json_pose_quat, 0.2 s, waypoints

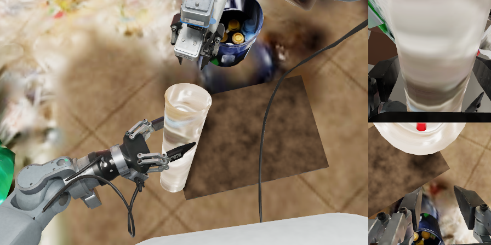R 428 -31 361, -25 13 -96, 39 92 2, 40. L 306 -1 316, 28 -96 -1, 85 25 -47, 75. Camera 111 26 1202, 23 -3 -97, -13 -99 0
{"right": {"position": [0.428, -0.031, 0.361], "rotation": [0.138, -0.195, -0.970, -0.040], "gripper": 0.040}, "left": {"position": [0.306, -0.001, 0.316], "rotation": [0.445, 0.276, 0.655, -0.545], "gripper": 0.075}}

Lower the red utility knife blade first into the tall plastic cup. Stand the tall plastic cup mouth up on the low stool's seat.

{"right": {"position": [0.434, -0.034, 0.363], "rotation": [0.137, -0.196, -0.970, -0.039]}, "left": {"position": [0.323, -0.030, 0.338], "rotation": [0.530, 0.304, 0.585, -0.534], "gripper": 0.034}}
